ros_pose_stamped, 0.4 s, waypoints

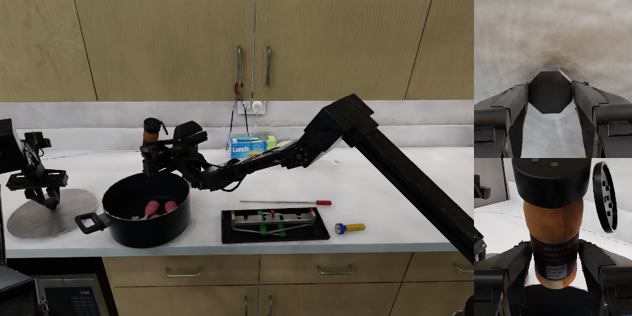R 519 249 251, 68 73 8, 73 -68 -1, 37. L 568 591 46, 33 3 -94, 11 -99 1, 34. Camera -189 44 591, 88 -3 -47, -3 -100 0
right_pose: {position: {x: 0.5186, y: 0.2494, z: 0.2513}, orientation: {x: -0.623, y: -0.268, z: -0.673, w: 0.295}}
right_gripper: {position: 0.0373}
left_pose: {position: {x: 0.5684, y: 0.5910, z: 0.0463}, orientation: {x: -0.984, y: -0.055, z: -0.169, w: 0.005}}
left_gripper: {position: 0.0341}

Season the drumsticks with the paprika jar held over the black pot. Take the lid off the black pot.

right_pose: {position: {x: 0.5126, y: 0.2692, z: 0.2591}, orientation: {x: -0.617, y: -0.274, z: -0.671, w: 0.306}}
right_gripper: {position: 0.0000}
left_pose: {position: {x: 0.5685, y: 0.5910, z: 0.0462}, orientation: {x: -0.984, y: -0.055, z: -0.169, w: 0.005}}
left_gripper: {position: 0.0000}
